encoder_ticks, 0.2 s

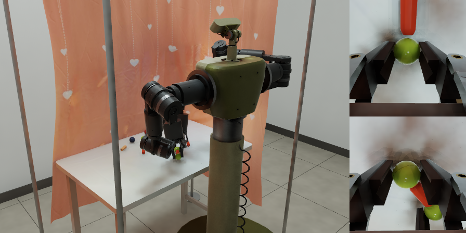R joints 0 112 -29 -61 -68 -58 -33, 354 -3 26, -9 15 -98, -94 -34 4, 33. L joints -109 -106 155 -104 -20 117 -42, 284 58 32, -6 -17 -98, -57 -80 17, 30. Camera -988 1149 863, 72 -60 -34, -64 -77 0
2044,3325,1722,1349,1274,1391,1671,33,810,840,3811,868,1824,3379,1574,30

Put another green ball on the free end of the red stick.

2042,3321,1722,1336,1272,1402,1675,25,804,837,3807,882,1825,3366,1580,26
